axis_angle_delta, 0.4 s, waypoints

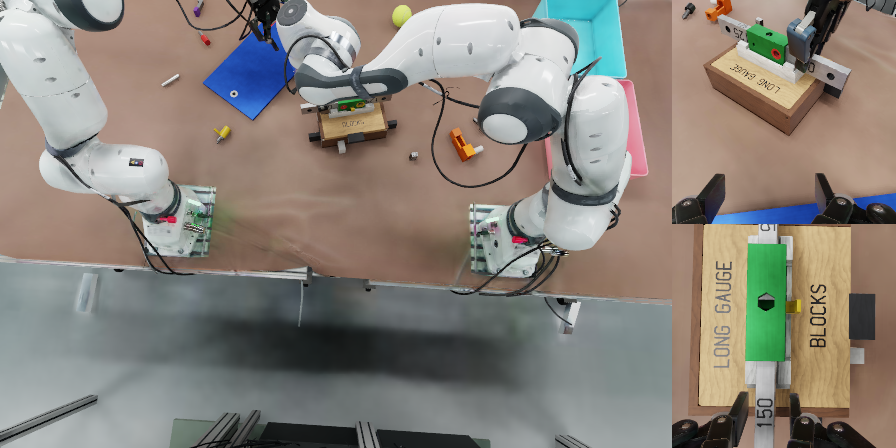R 324 73 120, 3 -16 -99, -97 -24 1, 34. L 508 202 161, -44 -52 -73, -76 65 1, 73. Camera -246 9 1035, 22 1 -98, 6 -100 0

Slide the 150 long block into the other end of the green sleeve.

right position: -1.8 8.4 1.0; rotation: 0.98 0.18 -0.06 8.4; gripper: 3.4
left rotation: 0.73 -0.35 -0.59 0.1; gripper: 7.4
